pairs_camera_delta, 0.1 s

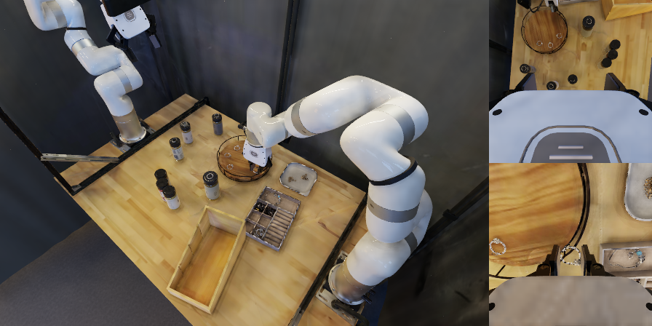R 47 22 1039, 0 64 77, 84 41 -34, 27. L -299 -334 810, 36 74 56, -56 66 -50, 89. Camera 895, 0 -64 -77

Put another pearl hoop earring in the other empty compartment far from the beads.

R: position x=-9 y=+52 z=-42 rotation rx=-0.3 ry=-0.3 rz=-0.5 grip=-7
